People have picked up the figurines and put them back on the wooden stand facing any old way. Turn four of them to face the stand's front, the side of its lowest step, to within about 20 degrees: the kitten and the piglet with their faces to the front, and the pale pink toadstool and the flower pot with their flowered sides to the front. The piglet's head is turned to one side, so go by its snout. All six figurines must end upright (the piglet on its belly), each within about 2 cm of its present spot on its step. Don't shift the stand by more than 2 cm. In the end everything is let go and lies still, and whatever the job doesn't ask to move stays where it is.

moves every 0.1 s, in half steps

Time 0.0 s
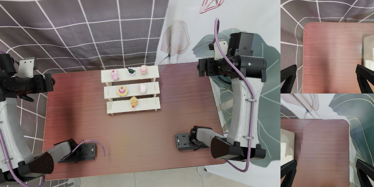C571 R571660335494587548599501511090 L395661316496589545599499511090

R472508494500504498500
R445518487502508496500
R429522482502512496500
R431516480506520496493
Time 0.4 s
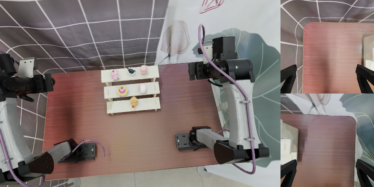C571 R560664332494589545599499514088 L395661316496589545599499511090

R437510486510526493493
R443512489510528493500
R443516491512530493500
R443516491512532495500
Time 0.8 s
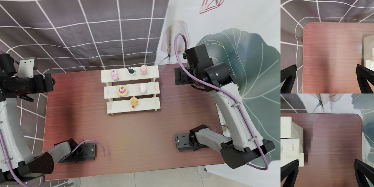C571 R548668328500588547599495509083 L395661316496589545599499511090

R443518491512530495500
R442520493510532495492
R442524493510532493493
R444524493510530493500
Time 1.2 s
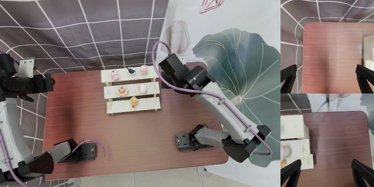C571 R535672325506587549600492501077 L395661316496589545599499511090

R443522491510530493500
R443518489512530493500
R443514489512528493500
R441510489514526493492
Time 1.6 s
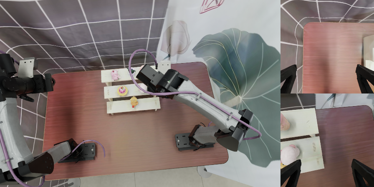C571 R524678323513586549599488494077 L395661316496589545599499511090

R443510489514526493492
R445510487514524493500
R443512487514524491500
R445512487514522491500
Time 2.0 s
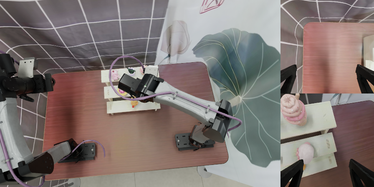C571 R510683320519584551598487484069 L395661316496589545599499511090

R449510487514520491500
R471504492512516491500
R482500493510514491493
R486496495510514491493
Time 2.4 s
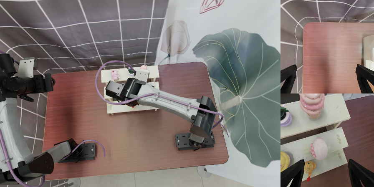C571 R501686318523583551596487477064 L395661316496589545599499511090

R484498495509510489500
R486500493507508488500
R494500494507506488500
R498496496507506490500
